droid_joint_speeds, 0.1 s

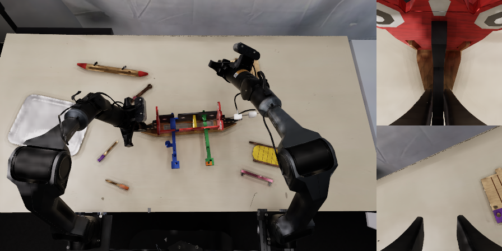R joints 16 114 -75 21 8 15, 511 -136 145, 73 24 -64, -9 -89 -44, 31. L joints -8 108 -59 -42 47 107, 323 140 55, 4 -50 -87, -100 -9 1, 9. Camera 7 2 933, 34 -2 -94, 0 -100 2

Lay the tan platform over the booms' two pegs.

[-0.23, 0.33, -0.45, -0.11, 0.32, -0.51, 0.67, 0.00, 0.00, 0.00, 0.00, 0.00, 0.00, 1.00]
